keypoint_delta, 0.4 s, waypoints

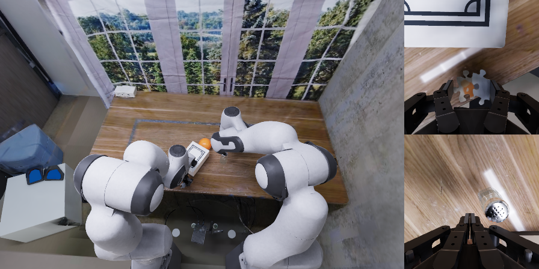R 143 1056 616, 2 100 3, -58 3 -81, 1. L -99 1111 436, -1 100 -1, 83 0 -56, 53. Camera 1156, 1 83 55, 100 -1 0

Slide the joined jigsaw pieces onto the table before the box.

R500500500497500496503500504 L502523508495500508511501495
